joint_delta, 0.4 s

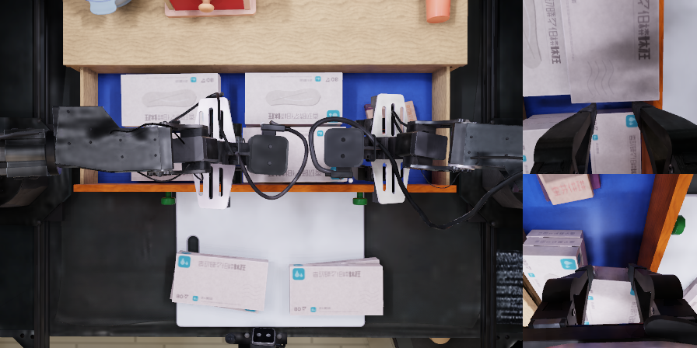R joints -7 -15 39 1 46 -7, 36 -144 122, 1 33 -94, -100 -1 -1, 34. L joints 4 4 16 -1 49 4, 28 44 128, 1 -35 -94, -100 1 -1, 34. Camera 1 -3 755, -1 1 -100, 0 -100 -1

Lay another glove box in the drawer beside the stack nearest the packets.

R506528537504416512499 L502533532495426504499
